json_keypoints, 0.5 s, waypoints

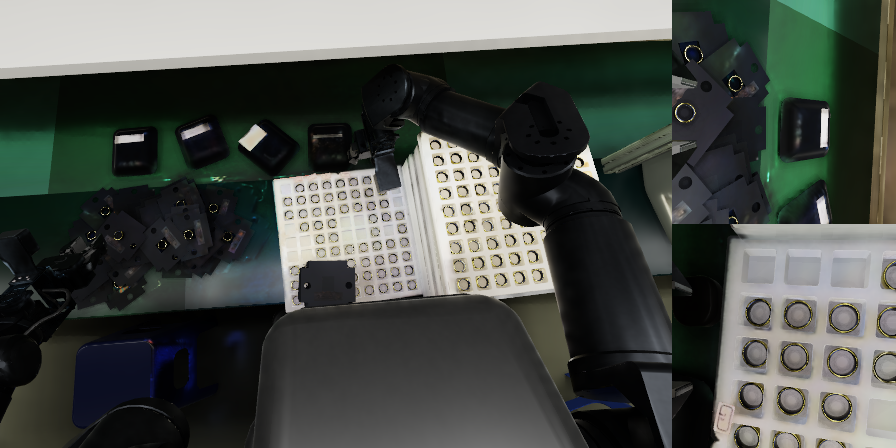R 499 -82 47, 9 1 -100, -15 99 0, 64. L 304 556 125, 71 4 -70, 6 -100 0, 40. Camera 155 25 870, 20 -1 -98, -7 -100 0
{"right": {"points": [488.7, -83.4, 166.2, 505.8, -123.5, 46.7, 493.2, -40.3, 46.7]}, "left": {"points": [218.9, 551.0, 209.1, 305.8, 525.8, 124.8, 302.4, 585.2, 124.6]}}

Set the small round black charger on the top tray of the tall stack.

{"right": {"points": [496.7, -97.8, 170.2, 516.8, -145.6, 54.2, 502.3, -63.6, 47.9]}, "left": {"points": [218.8, 550.9, 208.9, 305.8, 525.4, 124.7, 302.4, 585.3, 124.5]}}
